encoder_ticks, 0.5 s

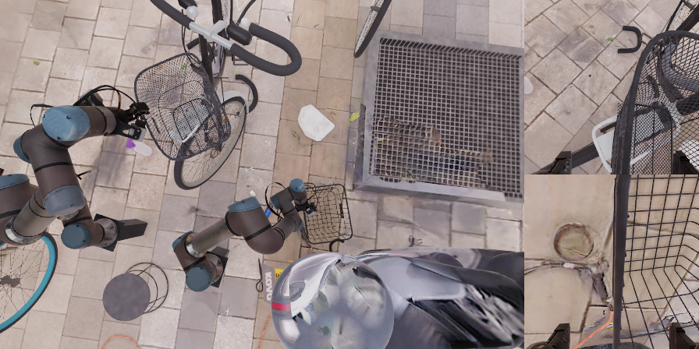R joints 47 -36 100 -152 -125 117, 428 -727 246, -42 -39 -82, 42 -88 21, 87. L joints 42 -76 41 -67 -71 84, 543 16 988, 37 5 -93, 72 -64 25, 87. Camera 389 -476 1812, 12 4 -99, 31 -95 0
2580,1639,3188,319,631,3374,87,2521,1178,2514,1280,1235,3003,87

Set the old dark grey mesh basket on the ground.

2580,1639,3188,319,631,3374,87,2505,1206,2472,1304,1241,3050,87
